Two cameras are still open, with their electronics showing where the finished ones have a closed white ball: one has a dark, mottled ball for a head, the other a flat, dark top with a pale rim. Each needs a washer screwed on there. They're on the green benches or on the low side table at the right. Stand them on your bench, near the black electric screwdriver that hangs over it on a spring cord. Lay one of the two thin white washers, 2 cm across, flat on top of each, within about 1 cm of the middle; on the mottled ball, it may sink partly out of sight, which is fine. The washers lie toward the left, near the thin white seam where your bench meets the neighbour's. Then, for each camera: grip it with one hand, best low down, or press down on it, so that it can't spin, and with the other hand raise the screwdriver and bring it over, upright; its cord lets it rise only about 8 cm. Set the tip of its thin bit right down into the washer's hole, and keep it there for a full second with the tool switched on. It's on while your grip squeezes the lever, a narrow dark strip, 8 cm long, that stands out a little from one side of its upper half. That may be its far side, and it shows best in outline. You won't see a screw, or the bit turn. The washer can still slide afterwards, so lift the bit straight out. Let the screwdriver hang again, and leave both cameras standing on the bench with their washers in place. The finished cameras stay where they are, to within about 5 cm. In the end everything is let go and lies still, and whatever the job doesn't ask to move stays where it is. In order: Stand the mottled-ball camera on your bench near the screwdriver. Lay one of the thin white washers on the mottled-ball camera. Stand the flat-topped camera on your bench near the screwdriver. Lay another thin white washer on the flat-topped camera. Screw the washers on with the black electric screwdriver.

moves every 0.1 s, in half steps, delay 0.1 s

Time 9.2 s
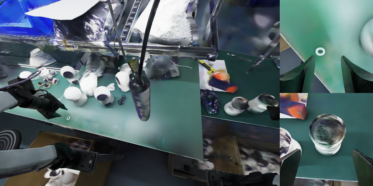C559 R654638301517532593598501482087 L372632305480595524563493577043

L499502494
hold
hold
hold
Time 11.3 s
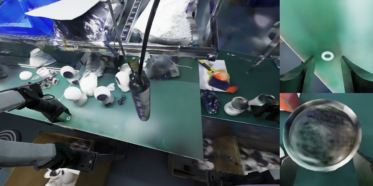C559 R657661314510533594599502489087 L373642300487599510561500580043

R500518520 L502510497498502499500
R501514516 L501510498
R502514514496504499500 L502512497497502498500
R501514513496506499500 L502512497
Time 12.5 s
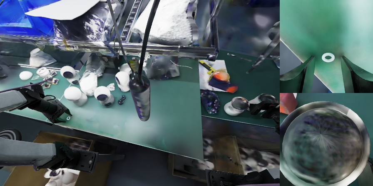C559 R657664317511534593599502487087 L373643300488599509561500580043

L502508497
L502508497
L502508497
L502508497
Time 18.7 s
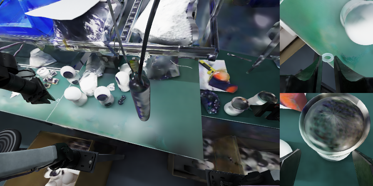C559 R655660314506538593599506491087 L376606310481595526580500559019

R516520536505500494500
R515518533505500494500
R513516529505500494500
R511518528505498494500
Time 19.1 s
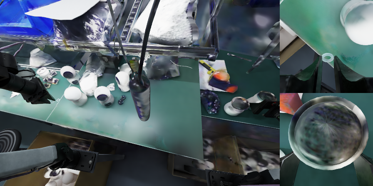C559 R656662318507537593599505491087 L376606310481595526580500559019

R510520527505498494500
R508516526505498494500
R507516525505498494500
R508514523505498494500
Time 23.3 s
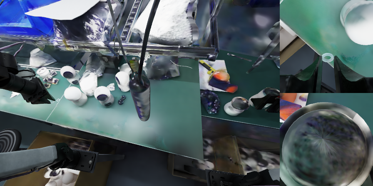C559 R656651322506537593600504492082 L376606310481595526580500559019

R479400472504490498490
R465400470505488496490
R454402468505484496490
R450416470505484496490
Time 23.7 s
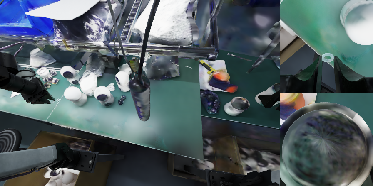C559 R654641319503537593600505495082 L376606310481595526580500559019

R440424471505482496490
R428432469505480496490
R422438468505480496490
R417434471506478495490
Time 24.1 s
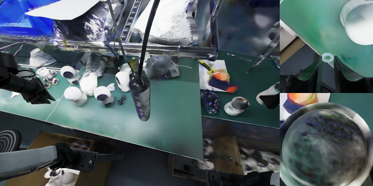C559 R645632315497537593600505501082 L376606310481595526580500559019

R416434473506478495490
R412436475506476495490
R405442477505474496490
R398446477507472498490
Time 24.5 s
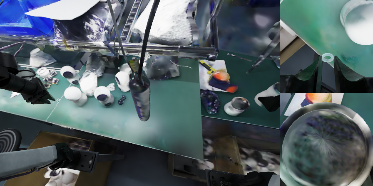C559 R635625311491537592600504509082 L376606310481595526580500559019

R401454477506472499490
R397458479506470499490
R395462480506468499490
R397468481506468499490
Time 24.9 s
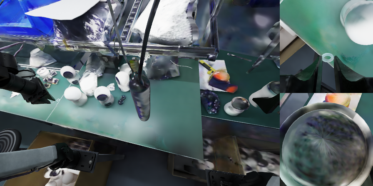C559 R623619308481537591598504520082 L376606310481595526580500559019

R393474483507466500490
R392478485506464502490
R393482486506464502490
R392484488506462502490
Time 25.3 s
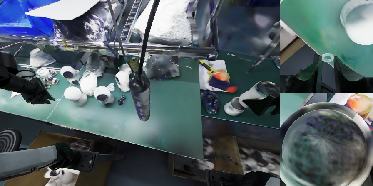C559 R607617308465537586593504536082 L376606310481595526580500559019

R391486489507460500490
R394488489507460500490
R392488488507460500490
R392486488508460503490
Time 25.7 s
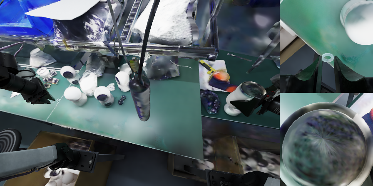C559 R594617308452538579586504550082 L376606310481595526580500559019

R395486487508460503490
R396486486508462503490 L505494504500504500490
R396488486508462503490 L509490504500508500490
R401488487508462503490 L511486508500510500490
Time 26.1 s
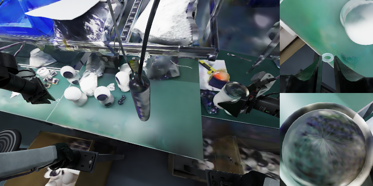C559 R579618308438538569576504565082 L376606310481595526581500559019

R399488488508462503490 L519474514500520500490
R401490489506462505490 L525460523500528500490
R406492493506464505490 L529452529500534500490
R407494498505466506490 L533452532500536500490
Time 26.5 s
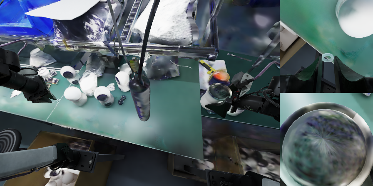C559 R564618308426538556562504578082 L380603311484595527585500552019

R409492505508466506490 L540456527497538498490
R413486513511466506490 L542460524495538496490
R416480520514468505490 L546464522497538498490
R414476526515468506490 L550470520497538498490
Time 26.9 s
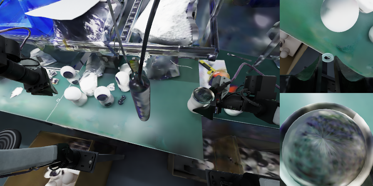C559 R549622306417539540547508588082 L386597316488595529593500536019

R415478524515468506490 L553474519497538498490
R413480523514468505490 L557480520497538498490
R412480522512468507490 L563486519498536499490
R413480520514470508490 L565490516498534499490
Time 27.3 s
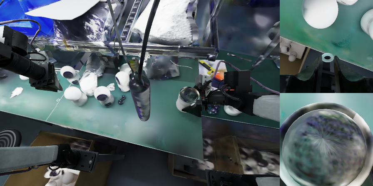C559 R536623308412539526531508595082 L395594318494596529598501518019

R411482516514470508490 L568494515500534497490
R411482514511470508490 L570494517501532498490
R412482515511470508490 L570496517501532498490
R411482514511470508490 L573496516501532498490
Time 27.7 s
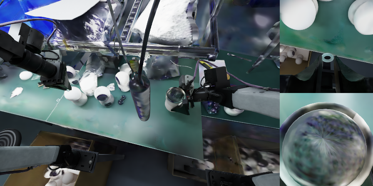C559 R522624309409539512516507598082 L407594318499596528600501500019

R411486506508470509490 L572496513503530500490
R413488500508472509490 L571496512504530498490
R412490495506472509490 L568494513504528498490
R412490492504474508490 L563496512504526498490
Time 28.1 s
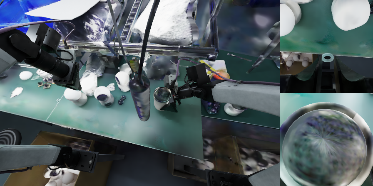C559 R508626311408538500503505600082 L419594317504596527599501484019

R413490493504474508490 L561496512504524498490
R411490489504476508490 L555496513504522498490
R412494485501478508490 L551494515505520496490
R420496484500480507490 L544492518505516496490
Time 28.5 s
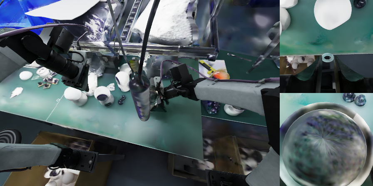C559 R494627310408538490490503599082 L427595316507597525596501472019

R419496482500484507490 L536492519505514496490
R416494483502486507490 L529492521505510496490
R426490485504490508490 L522492521505508496490
R425490487506494509490 L517492520505506496490
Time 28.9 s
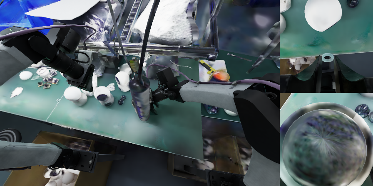C559 R481630305409537480481506598082 L432596316508597524594501466019

R433490490507500508490 L513490519508506496490
R436488495507502508490 L512490521508504496490
R449484502508504509490 L512490521508504496490
R457486508508504509490 L512490521508504496490
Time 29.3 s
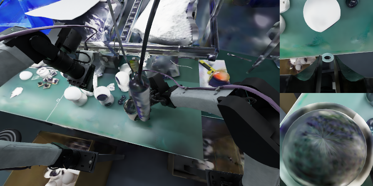C559 R472633299410537476478508597082 L432596316508597524594501466019

R463490513508504509490 L510492520505504496490
R464494511508504509490 L508494516505504496490
R466494510508502509490 L507498510
R472486511508502509490 L502500504
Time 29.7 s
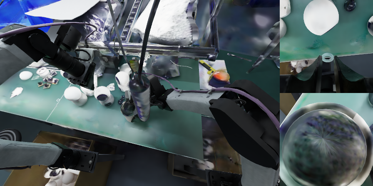C559 R468635298410537477479508597082 L433594318510596526593500464019

R478488513508502509490
R482494514508502509490
R485500514510502507490
R486498512508502506490
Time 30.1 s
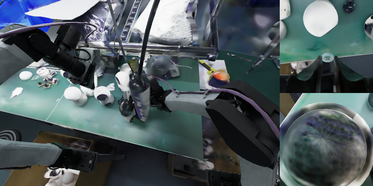C559 R467635299409536478479506598082 L434594318511596527593500463019

R488502509506502505490
R490504507505502504490
R491504508505502504490
R492504507
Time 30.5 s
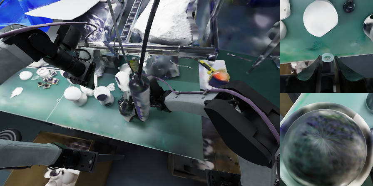C559 R467635299409536479479505598082 L434594318511596527593500463019

R492504507
R492504507
R494504505
R494504505
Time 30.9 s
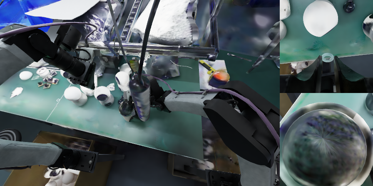C559 R466635300409535479479504598082 L434594318511596527593500463019

R496502502
R496502502
R499502502
hold
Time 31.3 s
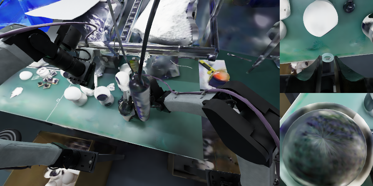C559 R466635300408535480479503598082 L434594318511596527593500463019

hold
R500502500500500500514
R500502500500500500506
R500502500500500500506
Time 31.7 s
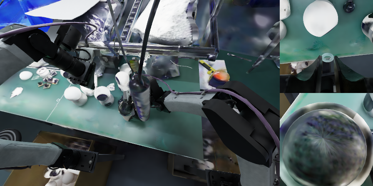C559 R466635300408535480480503598084 L434594318511596527593500463019

hold
R502492501
R502492501
R510490503
R519486504
R543480509
R564474510
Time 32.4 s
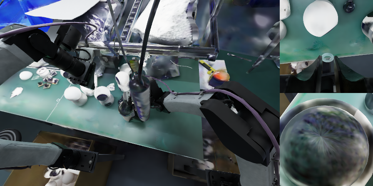C559 R466637300409535480480503598087 L434594318511596527593500463019

R589466514
R599452511499498502500
R572452496
R571454485499498502500
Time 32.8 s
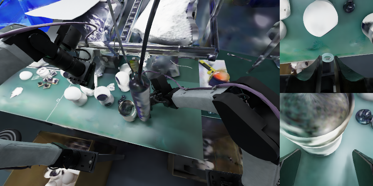C559 R477635306408536484484502599087 L434594318511596527593500463019

R577462480496504499500
R572468476493504500500
R579460486494512501500
R587458490497518500500
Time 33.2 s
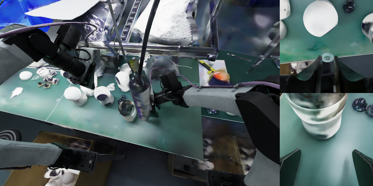C559 R486632306408537489488502599087 L434594318511596527593500463019

R583462484497518500500
R585458493500524500500
R586460498501530498500
R583466499500532497500
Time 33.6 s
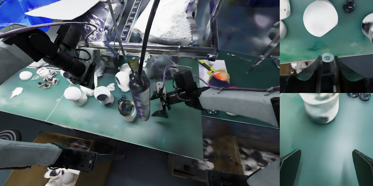C559 R501628305408538499501504600087 L434594318511596527593500463019

R586466504502536497500 L508502496500502500490
R588468505502538497500 L516502492500506500490
R579474504502534497500 L517504490500506500490
R582476503501538498500 L539506481501514498490
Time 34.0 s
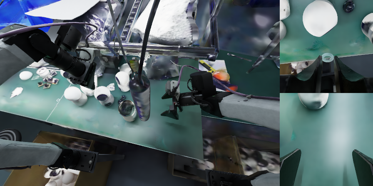C559 R512625305409540514516503599087 L434594318511596526593500463019

R585478503503542500500 L556506471503522500490
R573484499501536498500 L552502476504520498490
R575480503503538500500 L561500475507522498490
R580480506504542501500 L565500473508524496490
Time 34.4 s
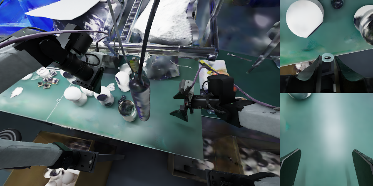C559 R525623305415542532536503593087 L442596313513596524588500452019

R568488503502534501500 L557498477508520496490
R570486502504538501500 L561498475509522494490
R576486504504542501500 L563496475509522494490
R566488499503536500500 L554496478508518493490
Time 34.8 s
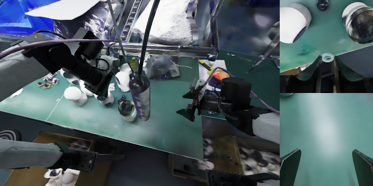C559 R536623305422542547553503585087 L452598308517596522580500440019

R573484502504538501500 L561496475508520493490
R578486502504542501500 L566500474508522493490
R568492498502534501500 L557500480506518495490
R573490499503538500500 L557510480504518498490
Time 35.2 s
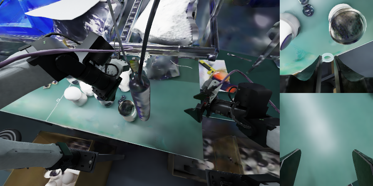C559 R545622305431542559566503575087 L460598304521595522573500431019

R580490499503542500500 L553518485502516501490
R568494495503536500500 L544518490500512500490
R572494496503538500500 L538528496498510503490
R580498496500542500500 L528532506496504505490
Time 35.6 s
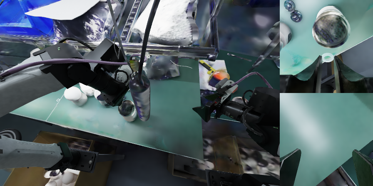C559 R556620305443541571579502562087 L466600300522595520566500425019

R568500495500536500500 L522526507496504505490
R574500497500538500500 L521528505496502505490
R577506497500542500500 L518522506498502503490
R594512500500552500500 L516518505498502503490
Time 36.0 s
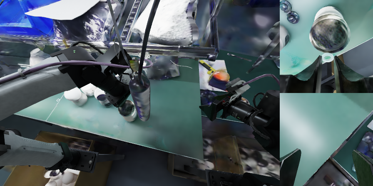C559 R566621306456542580588503547087 L467605300519597516566500425019

R599512503501554498500 L515518503
R602512510502556497500 L515510503
R603514511502556497500 L515504503
R603522511501558498500 L513504502
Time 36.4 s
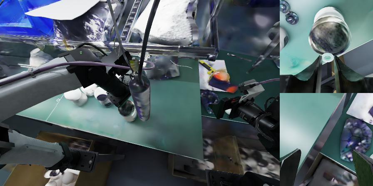C559 R579623306477544587597503524087 L468607301517597515566500425019

R604522510501558498500 L513504502
R606518511502560497500 L513504502
R609514511504560495500 L510502503
R611512512504560495500 L508500503
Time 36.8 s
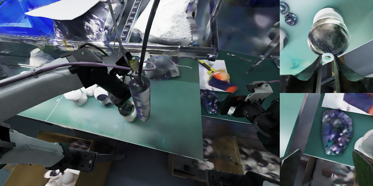C559 R593629308501547588600503498087 L469608300517597515565500424019

R614508514505562494500 L505496504
R607504509508556493500 L505494504
R598494508512548491500 L503494502
R588488505514542491500 L502496501
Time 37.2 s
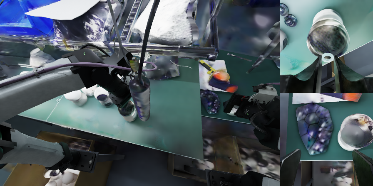C559 R607638307525552581595502470087 L469607301518597515565500424019

R564480507514528491500
R554482505513522492500
R548482503513520492500
R544488498512518494500
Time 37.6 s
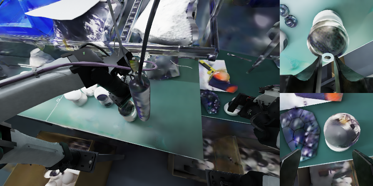C559 R613639307533551580592501461087 L470607301518597515565500424019

R538492496509516494500
R535492493509516494500
R530494493506514495500
R530496490505514496500
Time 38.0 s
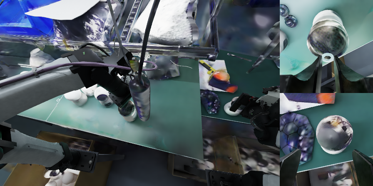C559 R616640307538549579590501456087 L470607301518597515565500424019

R529498487505514496500
R527500487505512496500
R521498488505510496500
R516496489502508497500
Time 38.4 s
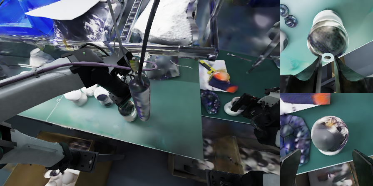C559 R619640306540548578589501454087 L470607301518597515565500424019

R513494489502508497500
R513494489502508497500
R513494489502508497500
R511494488502508497500
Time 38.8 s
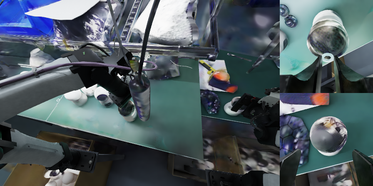C559 R619640306541547578588501453087 L470607301518597515565500424019

R510494490501506498500
R508494493
R506492499
R502492501
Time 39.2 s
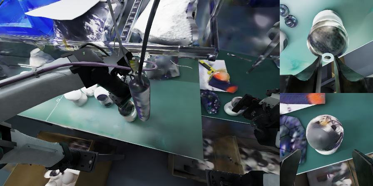C559 R620641305543548577587500451087 L470607301518597515565500424019

R502492501
R502492501
R500496500
hold
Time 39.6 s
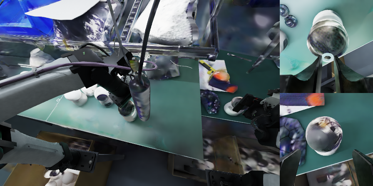C559 R621640305544547577587500450087 L470607301518597515565500424019

hold
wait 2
R497512500
R494524498
R492554494499498502500
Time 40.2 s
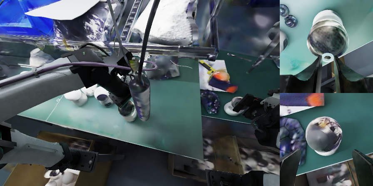C559 R621640305544546577587500450087 L470607301518597515565500424019

R489582492495498504500
R491566496
R500548510 L502508501498500503490
R507538525508498496500 L504516501495500506490
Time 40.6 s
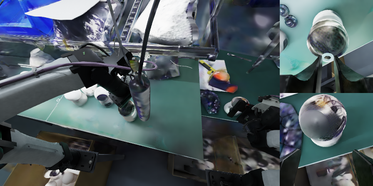C559 R619652302543552574587500450087 L470607301518597515565500424019

R513546537504498498500 L504524501494500508490
R520540550 L504530501493500510490
R524512552509498494500 L503520502495500506490
R521512545508498496500 L502514501496500505490
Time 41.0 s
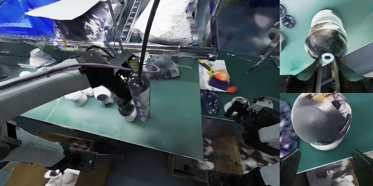C559 R621659305543551574587500450087 L470611301515598512564500423019

R515522533 L502510501
R513528532 L502510501496500505490
R509526529 L502510501
R505524524 L502512501
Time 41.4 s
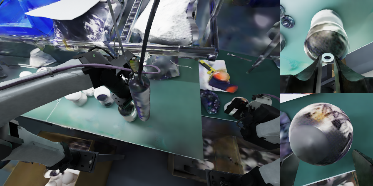C559 R624660310543549576587500450087 L470612301514598512564500423019

R505522521 L503508502
R506522522 L503508502
R505524521 L500510503498500503490
R503522517 L500510503
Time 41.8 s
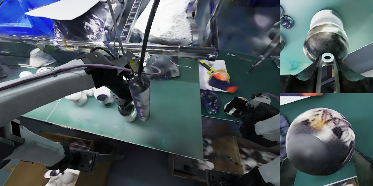C559 R625662312544548576587500450087 L470612300513598511564500423019

R501522516 L500512503
R501522516 L500512503496500505490
R499520514 L500510503
R498520509 L500508503
